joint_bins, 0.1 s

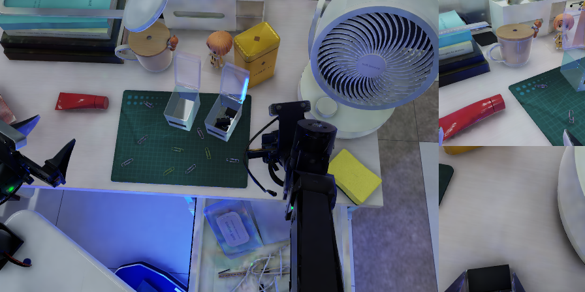R joints 22 131 88 -3 -15 -10, 508 -35 15, 50 48 -72, 66 -75 -5, 31. L joints 1 2 0 -10 -3 2, 233 312 115, 97 6 -24, 5 -100 -2, 88. Camera 219 -117 735, 26 23 -94, 57 -82 -5

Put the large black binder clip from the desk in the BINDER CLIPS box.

132 117 122 124 139 146 0 128 128 128 128 128 128 255
